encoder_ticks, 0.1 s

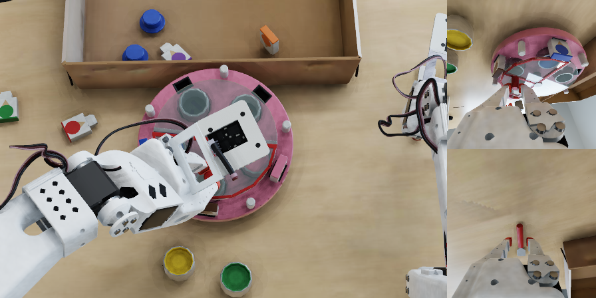R joints 1 -23 34 58 79, 202 -211 39, 34 -11 -94, 31 95 0, 20. L joints 51 -22 32 40 76, 152 0 65, 38 -51 -78, 90 39 19, 9. Camera -120 -2 700, 42 -3 -91, -4 -100 1
2059,1790,2431,2709,2946,20,2626,1796,2411,2501,2913,9

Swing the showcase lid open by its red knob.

2059,1790,2431,2709,2946,20,2652,1877,2332,2508,2907,0
